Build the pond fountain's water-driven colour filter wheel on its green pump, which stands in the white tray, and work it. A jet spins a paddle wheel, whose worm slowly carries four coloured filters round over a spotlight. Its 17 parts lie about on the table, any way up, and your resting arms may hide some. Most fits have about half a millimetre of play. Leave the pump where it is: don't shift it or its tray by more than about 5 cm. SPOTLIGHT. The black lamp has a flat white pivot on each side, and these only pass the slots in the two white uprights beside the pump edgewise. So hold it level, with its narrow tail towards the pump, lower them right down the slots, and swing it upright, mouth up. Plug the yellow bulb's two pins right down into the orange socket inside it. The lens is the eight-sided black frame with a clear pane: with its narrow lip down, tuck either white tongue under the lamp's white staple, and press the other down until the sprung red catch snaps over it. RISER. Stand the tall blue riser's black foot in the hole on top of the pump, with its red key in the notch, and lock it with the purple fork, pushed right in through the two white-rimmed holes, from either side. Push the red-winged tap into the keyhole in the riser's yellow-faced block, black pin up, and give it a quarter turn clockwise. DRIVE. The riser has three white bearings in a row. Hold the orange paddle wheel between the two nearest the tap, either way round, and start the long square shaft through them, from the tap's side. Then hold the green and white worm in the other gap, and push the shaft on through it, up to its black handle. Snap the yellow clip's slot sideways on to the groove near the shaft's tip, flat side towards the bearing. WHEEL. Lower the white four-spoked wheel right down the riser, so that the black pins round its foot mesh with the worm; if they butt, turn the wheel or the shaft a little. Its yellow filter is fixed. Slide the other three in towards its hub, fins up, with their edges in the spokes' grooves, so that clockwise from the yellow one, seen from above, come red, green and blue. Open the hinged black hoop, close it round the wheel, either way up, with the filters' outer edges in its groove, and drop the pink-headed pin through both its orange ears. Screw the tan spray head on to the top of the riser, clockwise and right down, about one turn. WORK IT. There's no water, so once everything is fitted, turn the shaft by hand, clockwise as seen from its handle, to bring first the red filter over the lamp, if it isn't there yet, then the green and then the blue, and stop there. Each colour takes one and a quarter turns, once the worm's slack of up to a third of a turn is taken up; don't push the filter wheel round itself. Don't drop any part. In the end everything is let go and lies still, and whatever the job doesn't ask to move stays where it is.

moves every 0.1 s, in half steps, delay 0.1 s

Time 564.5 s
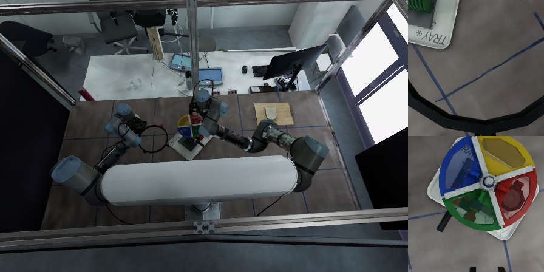C564 R507817432504600503516497599027 L387839422501600500457501410011

R506498500498510506500 L543482519
R506498500498510504500 L543482519500496500490
R506498500500510504500 L543482517
R506498502500508504500 L543482517
R504498502500508504500 L543484519502496500490
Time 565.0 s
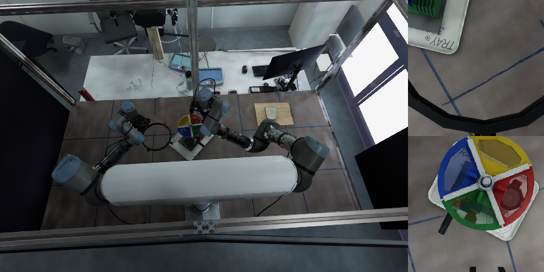C564 R508817432502600502521498598027 L393837424501600500458501409011

R504500502500508504500 L545484519
R504500502500506502500 L545484519
R504500500500506502500 L545484519500496502490
L545486519
L545486519
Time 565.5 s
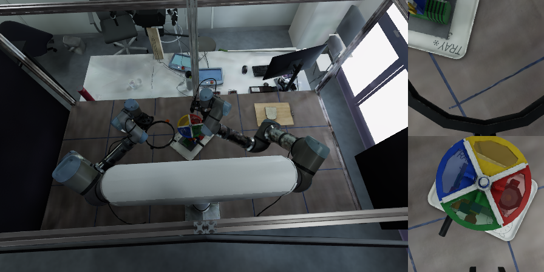C564 R508817432500600502524498597027 L399834427500600501460501408011

R502500502500504502500 L545486519500496500490
L547486519
L545488519
L545488519500496500490
L545488519
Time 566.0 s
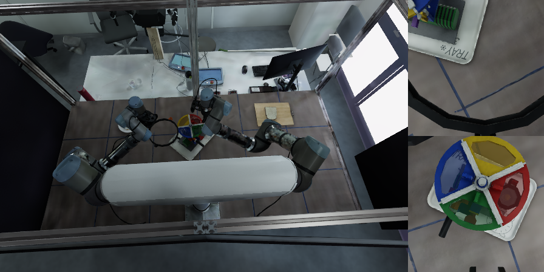C564 R508817432499600502526499597027 L405832430501600501461501408011

L547488519
L547488519500496500490
L545490519
L545490519
L547490519500496500490
